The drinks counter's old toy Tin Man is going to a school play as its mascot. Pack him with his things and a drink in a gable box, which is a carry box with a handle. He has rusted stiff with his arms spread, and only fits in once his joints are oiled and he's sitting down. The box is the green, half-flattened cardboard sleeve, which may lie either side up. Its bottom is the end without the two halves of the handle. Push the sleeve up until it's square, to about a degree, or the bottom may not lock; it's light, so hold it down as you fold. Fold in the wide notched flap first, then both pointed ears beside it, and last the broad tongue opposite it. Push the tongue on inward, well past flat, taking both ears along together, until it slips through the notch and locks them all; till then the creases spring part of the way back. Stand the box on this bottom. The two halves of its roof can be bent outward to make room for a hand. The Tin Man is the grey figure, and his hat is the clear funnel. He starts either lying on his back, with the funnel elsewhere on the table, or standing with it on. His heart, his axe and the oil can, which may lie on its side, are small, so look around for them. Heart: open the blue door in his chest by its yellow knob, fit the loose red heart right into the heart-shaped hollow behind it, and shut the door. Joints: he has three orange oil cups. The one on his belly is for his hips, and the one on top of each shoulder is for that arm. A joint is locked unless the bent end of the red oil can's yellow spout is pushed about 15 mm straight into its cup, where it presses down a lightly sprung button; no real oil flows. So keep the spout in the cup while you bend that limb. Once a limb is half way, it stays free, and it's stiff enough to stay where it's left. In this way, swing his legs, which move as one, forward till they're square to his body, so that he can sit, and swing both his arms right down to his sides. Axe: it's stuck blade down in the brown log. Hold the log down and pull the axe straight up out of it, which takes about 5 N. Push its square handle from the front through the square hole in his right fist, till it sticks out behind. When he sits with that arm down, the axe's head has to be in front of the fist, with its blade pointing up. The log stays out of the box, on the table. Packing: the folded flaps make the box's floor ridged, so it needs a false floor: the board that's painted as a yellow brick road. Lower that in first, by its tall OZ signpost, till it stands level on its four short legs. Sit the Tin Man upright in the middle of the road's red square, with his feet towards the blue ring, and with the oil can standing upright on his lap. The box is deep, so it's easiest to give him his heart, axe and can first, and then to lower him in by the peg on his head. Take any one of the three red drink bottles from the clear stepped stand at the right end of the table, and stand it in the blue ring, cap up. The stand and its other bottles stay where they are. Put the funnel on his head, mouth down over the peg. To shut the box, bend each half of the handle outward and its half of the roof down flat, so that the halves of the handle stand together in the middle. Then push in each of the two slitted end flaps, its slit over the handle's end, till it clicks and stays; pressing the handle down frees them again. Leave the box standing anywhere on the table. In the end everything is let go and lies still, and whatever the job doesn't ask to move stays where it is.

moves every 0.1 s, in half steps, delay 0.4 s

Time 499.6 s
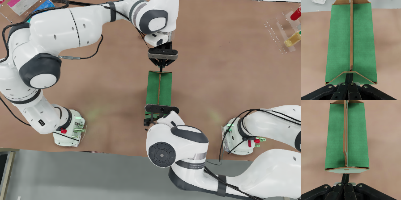C575 R509701281503591540600500493000e625623234 L513706342497591458400500507000e410623317

R496496500
R496496500
R496496500
R496496500
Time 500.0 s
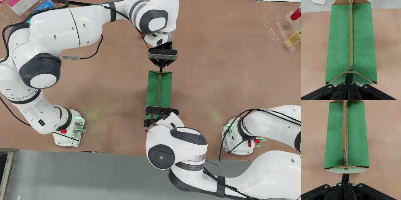C575 R509702281503591541600500493000e625624233 L513706342497591458400500507000e410623317

R496496500
R496496498
R497498497
R497498497
R497498497
R497500497
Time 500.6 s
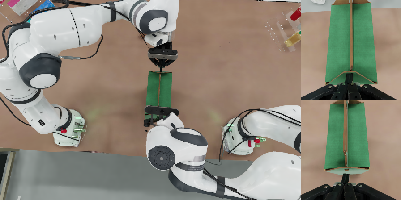C575 R508701281503590543600500493000e625624232 L513706342497591458400500507000e410623317

R498500495
R496500494
R496500494
R496500494
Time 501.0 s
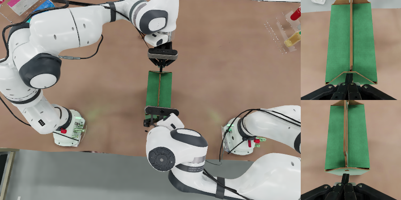C575 R508701281503590543600500492000e625625231 L513706342497591458400500507000e410623317

R498498495
R498498495
R498498495
R497498497
R497498497
R497498497
R497498497
R498498495
R499496497
R499498497
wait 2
R500504509
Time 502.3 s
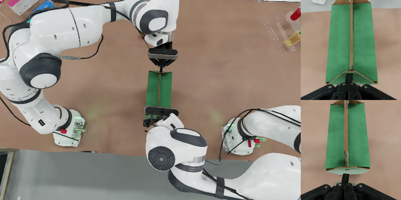C575 R508701281503590543600501492000e624625231 L514706342497591458400500507000e410623317

R502510520
R503510523
R505510524
R506508522
R505508519
R505506518
R505506518
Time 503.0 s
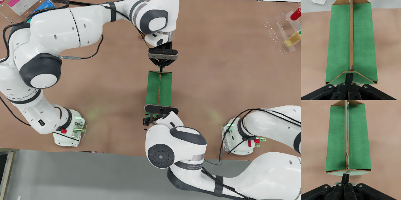C575 R508702283503590543600501492000e624625232 L513706342497591458400500507000e410623317

R507508518
R507508518
R509508519
R508510521
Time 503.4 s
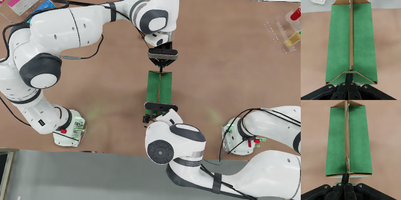C575 R508702285503590543600501492000e623625232 L513706342497591458400500507000e410623317

R507508518
R509510519
R508510521
R508510517
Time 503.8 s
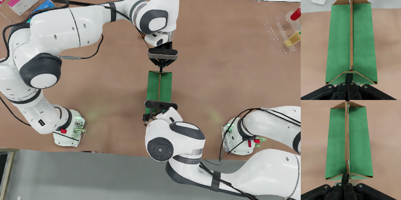C575 R508703287503590543600501492000e623625232 L513706342497591458400500507000e410623317

R509508515
R509506510
R508504508
R508504506
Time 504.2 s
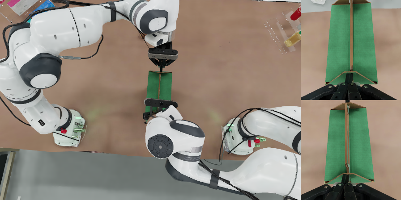C575 R508704289503590543600501492000e622625232 L513706342497591458400500507000e410623317

R508504506
R508504506
R508504506
R508504506
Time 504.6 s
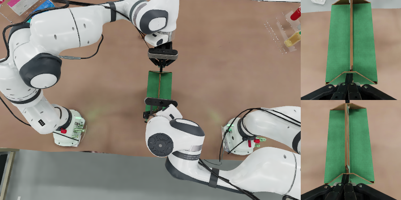C575 R508704290503590543600501492000e622625232 L513706342497591458400500507000e410623317

R507502503
R506502501
R503500497
R502500496
R502500496
R502500496
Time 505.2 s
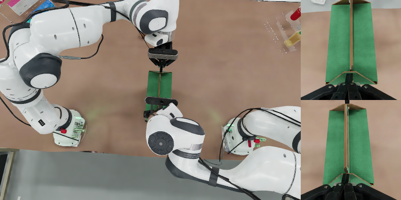C575 R508705291503590543600500492000e622625232 L513706342497591458400500507000e410623317

R502500496
R502500496
R502500496
hold
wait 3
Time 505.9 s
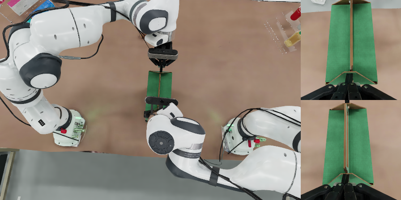C575 R509705291503591542600500493000e623624233 L513706342497591458400500507000e410623317

hold
hold
hold
R499486473 L503486528
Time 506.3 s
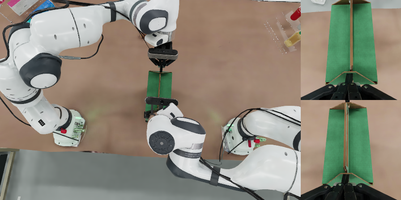C575 R509705290503591542600500493000e623624233 L513706342497591458400500507000e410623317

R496474448 L505474554
R496472448 L505476553
R499458436 L507468564
R504446432 L508460571
R503432427500506496500 L509448578
R505422424502506496500 L511438585
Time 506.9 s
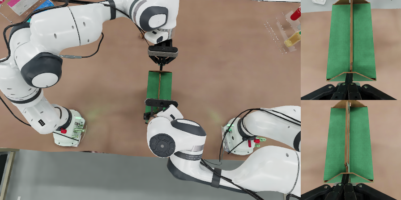C575 R507703286501591542600502495000e624624233 L513703346498591458400500506000e411624319

R506440446502506496500 L511458564
R508460466502506496500 L511480544
R510480487502506496500 L511498525
R511490494502506496500 L509506515
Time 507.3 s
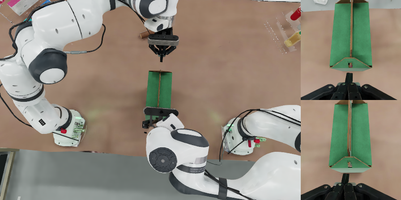C575 R507696276501591542600502495000e626624233 L513695355498590457400500505000e413627323

R512492497502506496500 L505506509
R512492497502506496500 L503504508
R513492495502506495500 L501502507
R511494494502504495500 L501502507
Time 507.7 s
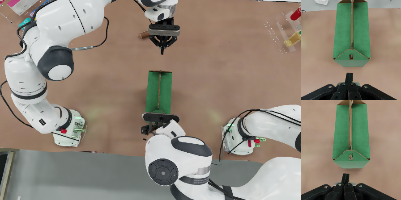C575 R506692273500591542600502495000e626624232 L514692360498590457400500506000e416631326

R511494494502504496500 L502502505
R511494494502504496500 L502504505
R511494494502504496500 L502504505
R511494494502504496500 L500502504
R511494494502504496500 L500502504
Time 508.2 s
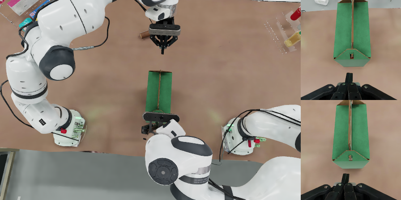C575 R506692273500591542600502495000e626624232 L515692360498590457400500506000e416631326

R511494494502504496500 L500502504
R509492495 L500502504
R504492495 L500502504
R502496496
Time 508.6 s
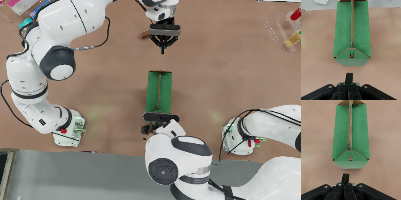C575 R506692273501591542600502495000e626624232 L515692360498590457400500506000e416631326

hold
hold
hold
hold
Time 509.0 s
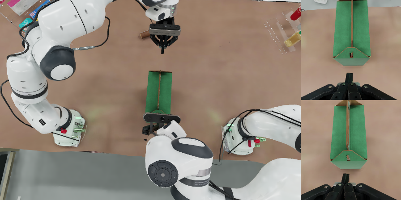C575 R508691272502590543600500494000e626624232 L515692361497591458400500507000e416631326

hold
hold
hold
hold
hold
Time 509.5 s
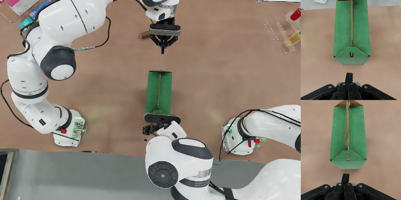C575 R508691272503590543600500493000e626625231 L515692361497591458400500507000e417632327

hold
hold
R499490493501500498522 L500490504500500500523
R497478488501500498522 L501478512500500500523
